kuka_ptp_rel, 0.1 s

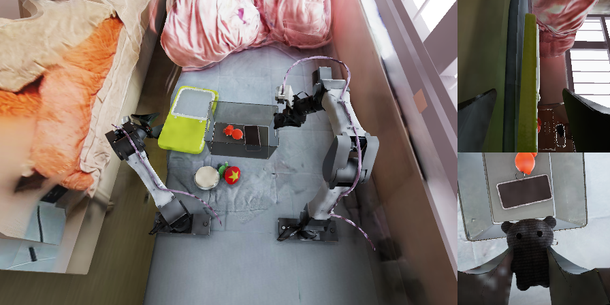R joints 1 101 90 -64 -43 -78, 372 -139 185, 18 68 -71, 98 -14 12, 38. L joints 40 154 73 80 62 -90, 471 409 15, 93 -38 0, 1 1 100, 86. Camera -195 39 940, 48 3 -88, 5 -100 -1

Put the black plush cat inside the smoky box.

R: GRIP(22.1)
L: PTP_REL {A1 0.04, A2 0.11, A3 -0.05, A4 0.30, A5 0.00, A6 -0.15}
L: GRIP(86.9)
